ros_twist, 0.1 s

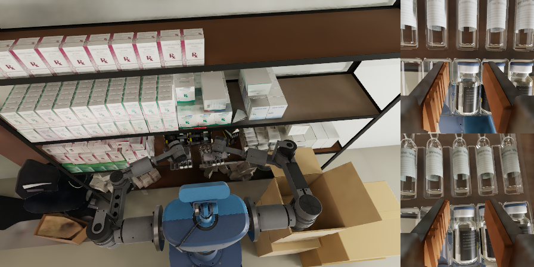R 454 -97 71, 45 -1 -90, 5 -100 4, 25. L 454 113 70, 22 -2 -98, 5 -100 3, 24. Camera -175 25 1278, 56 -4 -83, -9 -100 -1

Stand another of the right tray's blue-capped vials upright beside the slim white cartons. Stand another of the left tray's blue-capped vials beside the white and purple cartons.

right_twist: {linear: {x: -0.001, y: 0.001, z: -0.015}, angular: {x: 0.00, y: 0.03, z: -0.01}}
right_gripper: {position: 0.023}
left_twist: {linear: {x: 0.001, y: -0.009, z: -0.011}, angular: {x: -0.01, y: 0.03, z: 0.01}}
left_gripper: {position: 0.023}
